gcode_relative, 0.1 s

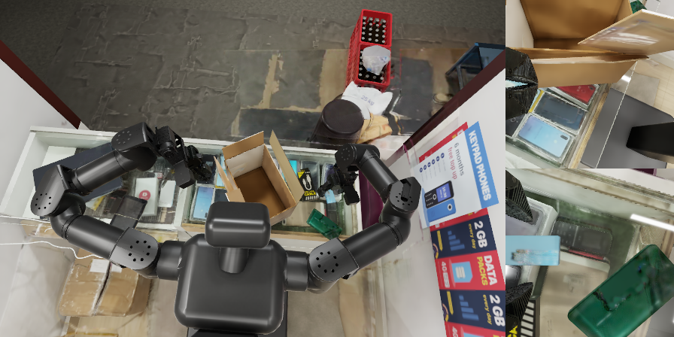R 365 -381 20, -13 1 -99, -28 96 4, 74. L 308 136 293, -7 -37 -93, -42 85 -31, 0. Camera -50 -42 1289, 38 2 -93, 7 -100 1

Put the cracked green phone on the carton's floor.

T1 G91 G1 X-5.6 Y1.7 Z4.3 A-0.4 B-0.4 C2.0 S94.6
